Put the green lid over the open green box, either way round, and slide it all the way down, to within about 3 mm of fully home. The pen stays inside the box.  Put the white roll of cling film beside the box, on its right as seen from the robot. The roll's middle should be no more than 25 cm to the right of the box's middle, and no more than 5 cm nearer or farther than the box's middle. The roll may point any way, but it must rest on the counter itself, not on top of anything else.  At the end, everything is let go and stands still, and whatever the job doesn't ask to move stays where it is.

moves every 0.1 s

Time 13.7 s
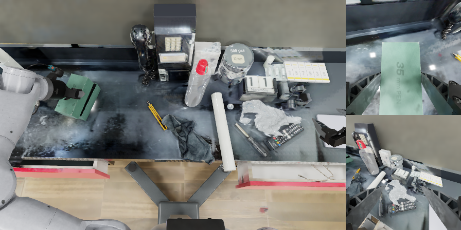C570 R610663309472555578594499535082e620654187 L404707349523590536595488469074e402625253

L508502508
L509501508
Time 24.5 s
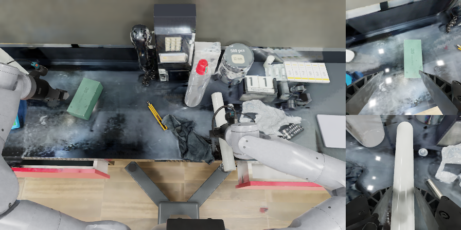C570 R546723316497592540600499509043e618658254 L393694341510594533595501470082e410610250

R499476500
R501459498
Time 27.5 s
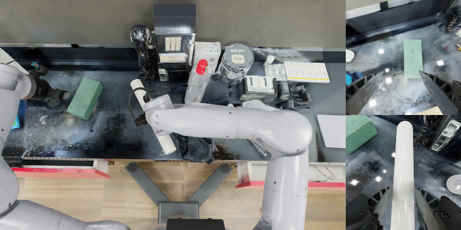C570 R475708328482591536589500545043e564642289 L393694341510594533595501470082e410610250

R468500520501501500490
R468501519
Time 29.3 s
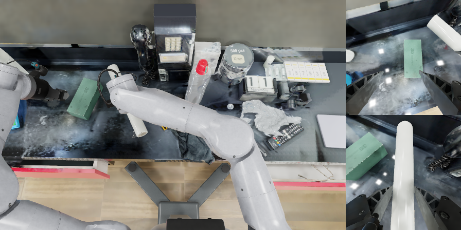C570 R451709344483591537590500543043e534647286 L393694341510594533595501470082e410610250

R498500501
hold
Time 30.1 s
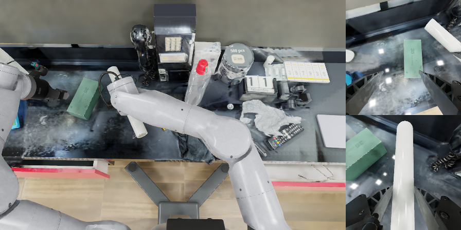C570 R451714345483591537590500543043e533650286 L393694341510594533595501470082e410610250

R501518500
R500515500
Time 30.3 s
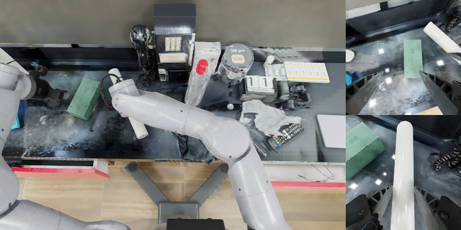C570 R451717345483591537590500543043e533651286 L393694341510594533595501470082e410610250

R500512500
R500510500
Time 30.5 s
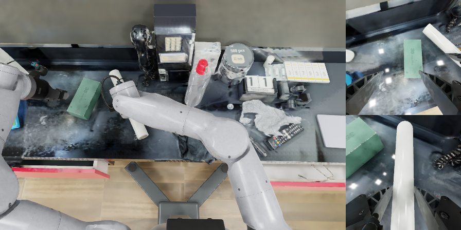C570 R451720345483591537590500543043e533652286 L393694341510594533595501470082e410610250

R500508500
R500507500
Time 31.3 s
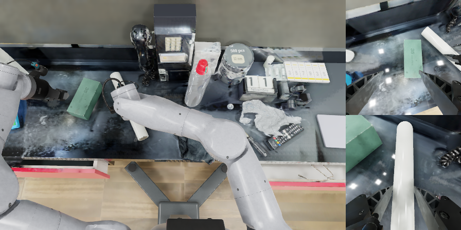C570 R451723344483591537590500543043e533654286 L393694341510594533595501470082e410610250

hold
hold
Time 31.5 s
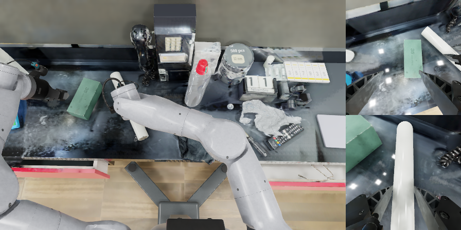C570 R451723345483591537590500543043e532654286 L393694341510594533595501470082e410610250

hold
R500501500500501500516
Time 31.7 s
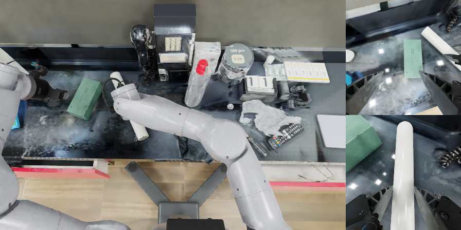C570 R451723345483591537591500543045e532654286 L393694341510594533595501470082e410610250

R500501500500501500516
R500501499500500500513
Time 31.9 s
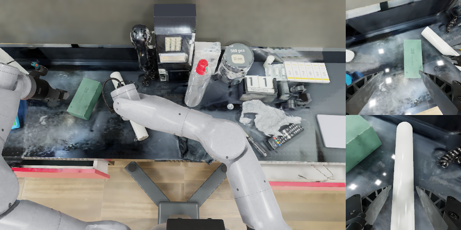C570 R451724345483591537591500542057e532654286 L393694341510594533595501470082e410610250

hold
hold
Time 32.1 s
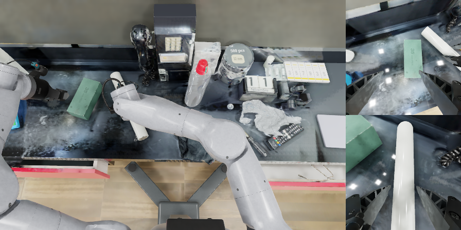C570 R451724344483591537591500542058e532654286 L393694341510594533595501470082e410610250

hold
hold
R501489500
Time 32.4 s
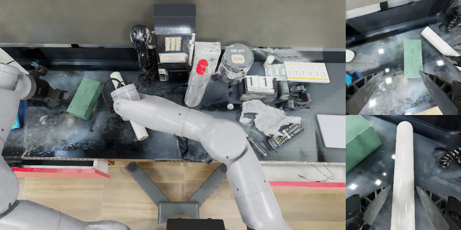C570 R451723344483591537591500542058e533654286 L393694341510594533595501470082e410610250

R500478500
R499459499500500500507
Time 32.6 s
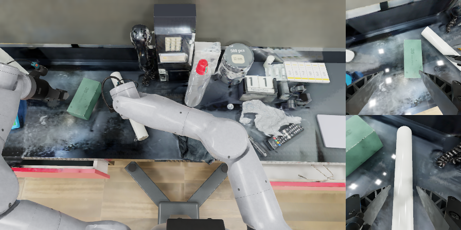C570 R451719344483592536591500542060e533652286 L393694341510594533595501470082e410610250

R499449495500500500507
R497443491501500501521
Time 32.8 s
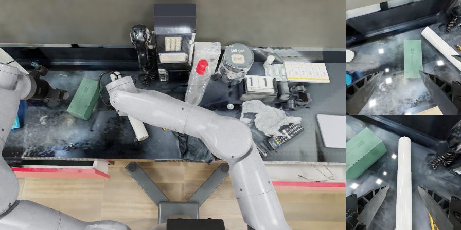C570 R451709342484592536591500541068e534647286 L393694341510594533595501470082e410610250

R497444487502499501518
R498464491502499501510
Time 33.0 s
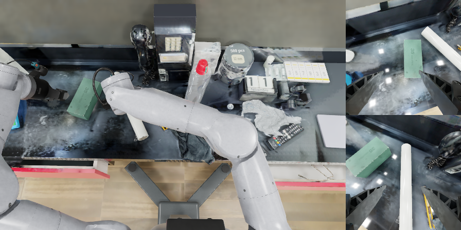C570 R451700340483591537591500542081e535643286 L393694341510594533595501470082e410610250

R499485498
R500497501
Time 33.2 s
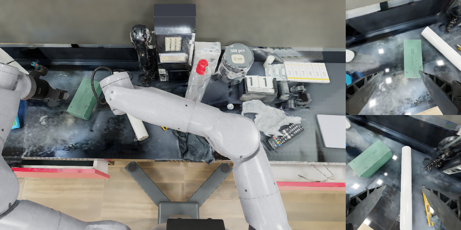C570 R451698339483591537591500542081e535642286 L393694341510594533595501470082e410610250

R499498500
R499498500
R499498500
hold
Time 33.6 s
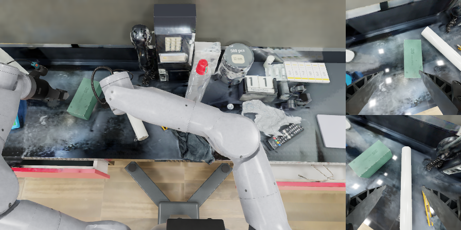C570 R451698340483591537591500542081e535641286 L393694341510594533595501470082e410610250

hold
hold
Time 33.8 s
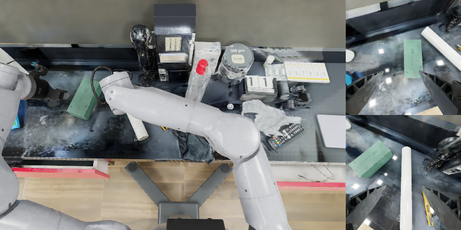C570 R451697340483591537591500542081e535641286 L393694341510594533595501470082e410610250

hold
hold
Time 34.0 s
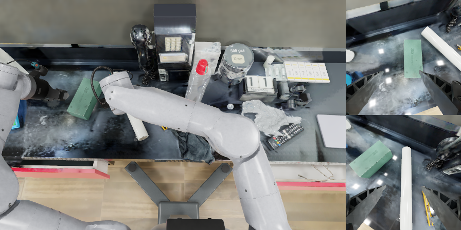C570 R451697340483591537591500542081e535641286 L393694341510594533595501470082e410610250

hold
hold
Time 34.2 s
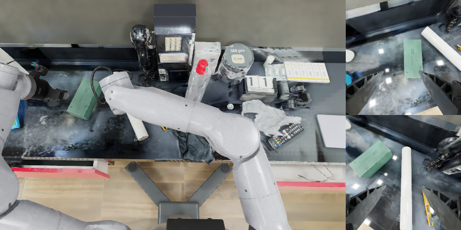C570 R451697340483591537591500542081e535641286 L393694341510594533595501470082e410610250

hold
hold
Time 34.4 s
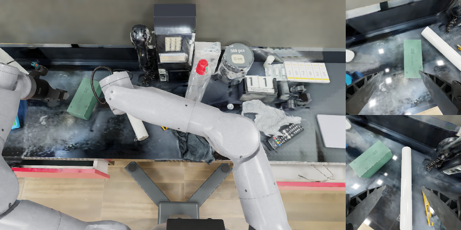C570 R451697340483591537591500542081e535641286 L393694341510594533595501470082e410610250

hold
hold
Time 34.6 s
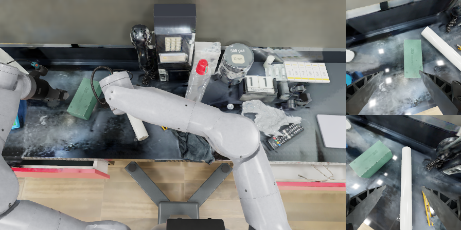C570 R451697340483591537591500542081e535641286 L393694341510594533595501470082e410610250

hold
hold
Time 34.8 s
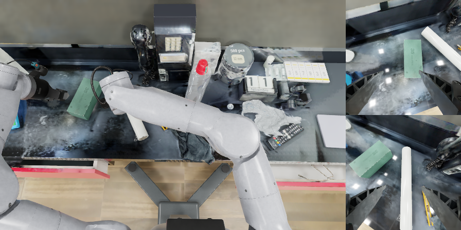C570 R451697340483591537591500542081e535641286 L393694341510594533595501470082e410610250

done
